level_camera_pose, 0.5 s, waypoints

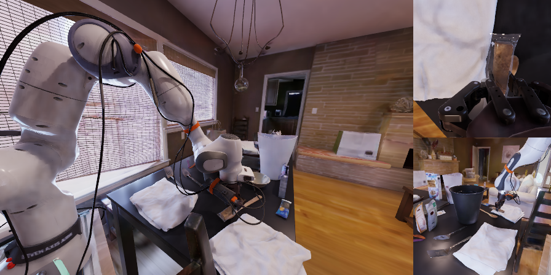R 115 437 498, 9 99 10, -67 -1 74, 29. Camera 510, 0 22 98, 100 -1 0
R529609375509599510433499574029

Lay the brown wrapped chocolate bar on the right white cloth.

R544608353510599510433499574000
